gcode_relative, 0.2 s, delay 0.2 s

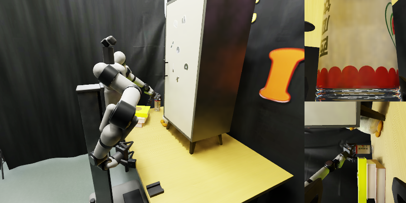R 46 -191 130, 85 53 0, 0 0 -100, 66. L 526 511 137, 68 24 -70, -33 94 -1, 84. Camera -110 -893 672, 35 87 -34, 93 -37 0

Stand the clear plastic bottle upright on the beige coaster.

T1 G91 G1 X0.0 Y0.0 Z0.0 A0.0 B0.0 C0.0 S66.1
T2 G91 G1 X-0.5 Y0.4 Z0.3 A0.0 B0.2 C-0.3 S68.9
